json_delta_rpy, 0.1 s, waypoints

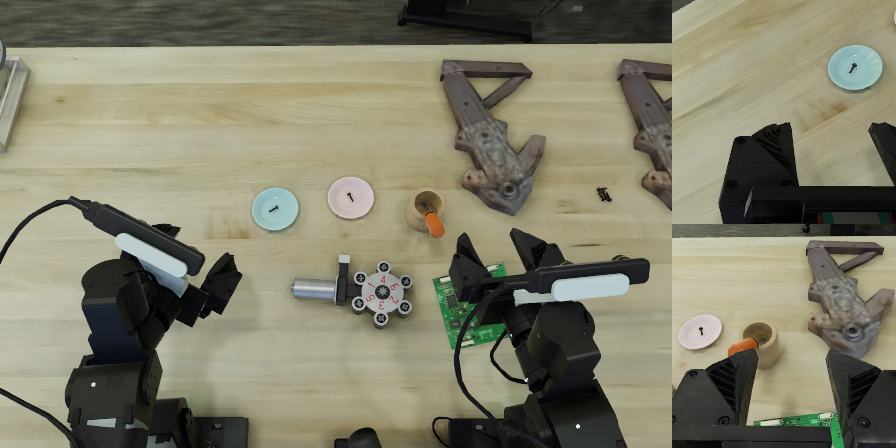R 268 -200 149, 94 15 -30, 14 -99 -8, 61. L 264 214 133, 83 -21 -52, -40 -87 -27, 69. Camera -14 7 893, 38 1 -93, 1 -100 -1

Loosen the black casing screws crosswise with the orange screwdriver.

{"right": {"position": {"x": 0.4, "y": 21.3, "z": 2.1}, "rotation": {"roll": 1.7, "pitch": 13.4, "yaw": -2.5}, "grip": 0.65}, "left": {"position": {"x": -18.4, "y": -52.4, "z": -24.5}, "rotation": {"roll": -0.4, "pitch": 14.9, "yaw": -37.5}, "grip": 0.73}}
